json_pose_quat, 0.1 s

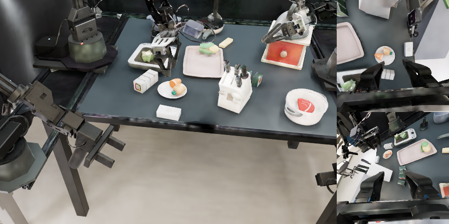R -50 -161 161, -16 88 -45, 90 -6 -43, 54. L -181 127 111, -9 -26 -96, -98 17 5, 54. Camera -965 26 615, 75 10 -65, 14 -99 0
{"right": {"position": [-0.050, -0.161, 0.161], "rotation": [0.476, -0.691, -0.496, -0.225], "gripper": 0.054}, "left": {"position": [-0.181, 0.127, 0.111], "rotation": [0.120, 0.642, -0.754, 0.067], "gripper": 0.054}}

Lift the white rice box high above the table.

{"right": {"position": [-0.055, -0.153, 0.172], "rotation": [0.507, -0.643, -0.508, -0.267]}, "left": {"position": [-0.198, 0.126, 0.117], "rotation": [0.104, 0.644, -0.756, 0.054]}}
